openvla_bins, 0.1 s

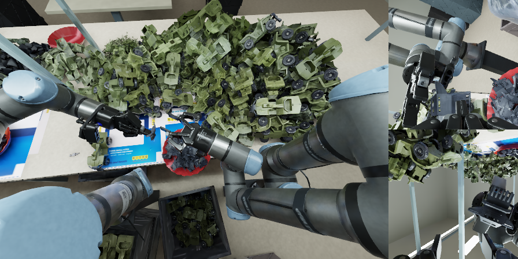R -93 -25 477, -90 -42 15, -45 83 -34, 52. L -169 12 503, 91 38 18, -38 58 72, 2. Camera 759, 2 -37 -93

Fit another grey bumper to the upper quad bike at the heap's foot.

127 129 128 128 128 127 152 127 127 128 142 152 127 0
